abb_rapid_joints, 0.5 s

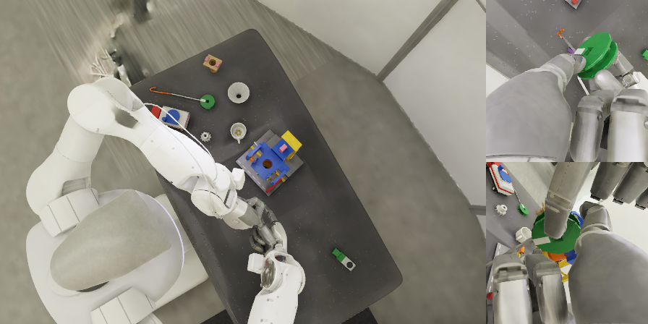R joints 132 -53 -54 103 36 15 -29, 420 -84 290, -22 97 -3, -22 -2 97, 75, tips -58 -54 199, -56 -142 198, -23 -77 97, -4 -81 91, 15 -88 82. L joints 129 -20 -24 100 -117 11 22, 412 -77 305, 50 5 -86, 5 -100 -3, 14, tips -41 86 194, -40 108 193, -21 75 100, -1 76 94, 18 83 84. Camera 385 -87 1322, 8 14 -99, 87 -50 0
T_ROB_R: MoveAbsJ [132.3,-52.6,-53.9,103.4,35.9,14.7,-29.3], vmax, fine, tool0;
T_ROB_R: g_MoveTo 75.3;
T_ROB_R: Set_thumb [-58.1,-54.3,198.7];
T_ROB_R: Set_index [-55.8,-141.6,197.5];
T_ROB_R: Set_middle [-23.1,-77.4,96.7];
T_ROB_R: Set_ring [-3.6,-80.5,90.8];
T_ROB_R: Set_little [15.5,-87.7,82.0];
T_ROB_L: MoveAbsJ [129.0,-19.6,-24.4,100.3,-116.5,11.3,22.5], vmax, fine, tool0;
T_ROB_L: g_MoveTo 14.4;
T_ROB_L: Set_thumb [-40.7,85.6,194.0];
T_ROB_L: Set_index [-40.1,108.3,193.4];
T_ROB_L: Set_middle [-20.6,75.4,100.5];
T_ROB_L: Set_ring [-1.0,76.1,94.2];
T_ROB_L: Set_little [18.2,82.8,84.5];

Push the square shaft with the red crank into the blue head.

T_ROB_R: MoveAbsJ [133.8,-57.0,-56.2,99.4,32.5,20.6,-32.6], vmax, fine, tool0;
T_ROB_R: g_MoveTo 77.9;
T_ROB_L: g_MoveTo 0.0;
